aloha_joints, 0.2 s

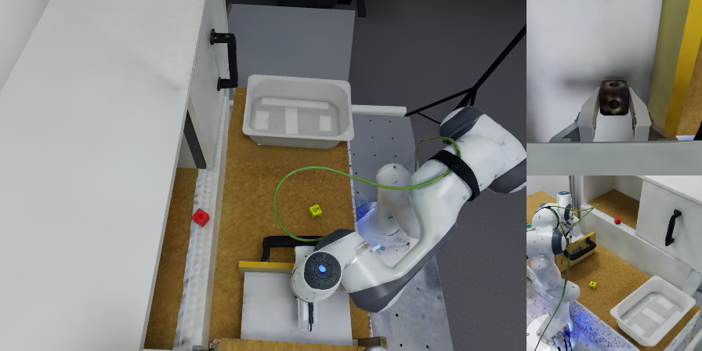R joints 21 -21 18 -135 4 114 81, 332 280 159, 2 -3 -100, 2 -100 3, 34. Camera 452 422 1139, 0 -45 -89, -100 -3 2
[0.366, -0.373, 0.321, -2.363, 0.077, 1.991, 1.422, 0.42]

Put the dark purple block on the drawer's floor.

[0.371, -0.340, 0.321, -2.380, 0.107, 2.045, 1.429, 0.00]
